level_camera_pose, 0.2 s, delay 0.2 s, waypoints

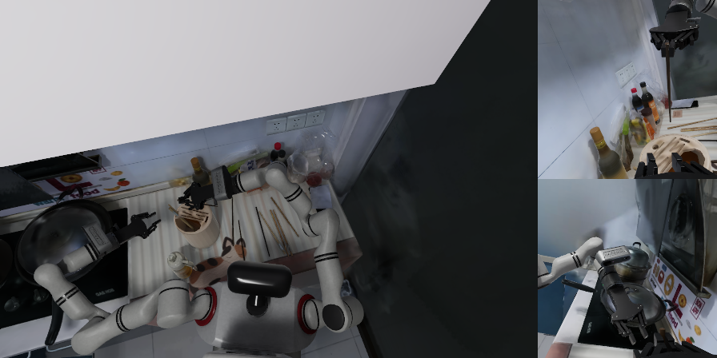R -261 824 401, -92 37 -11, -22 -25 94, 5. L -386 943 384, 68 31 67, 59 30 -75, 25. Camera 1251, 2 86 51, 100 -2 0
R435706350408537489478475594005 L403736346568531567559530425025

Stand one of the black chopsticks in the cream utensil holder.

R415696352402517496496501600000 L401736345569537562551535422026
